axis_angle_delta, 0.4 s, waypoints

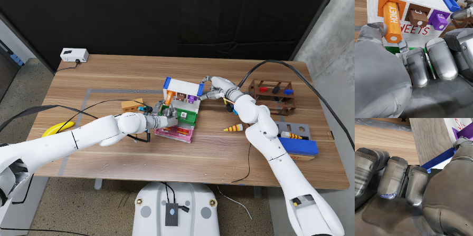R 659 -110 144, 12 49 -87, -97 22 -1, 64, tips -70 -129 231, -69 -207 231, -28 -145 132, -7 -147 129, 13 -153 122. L 614 48 120, 97 -22 -1, -20 -84 -51, 21, tips -65 152 217, -66 183 218, -33 152 123, -12 153 120, 8 159 113. Camera 157 1 848, 46 0 -89, 1 -100 0

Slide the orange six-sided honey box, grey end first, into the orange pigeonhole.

right position: 0.0 -0.2 0.0; rotation: 0.21 0.96 0.21 0.7; gripper: 4.9; thumb: 0.0 0.0 0.0; index: 0.0 0.0 0.0
left position: -0.2 -0.2 0.2; rotation: 0.17 0.81 0.57 2.5; gripper: 0.5; thumb: 0.0 0.0 0.0
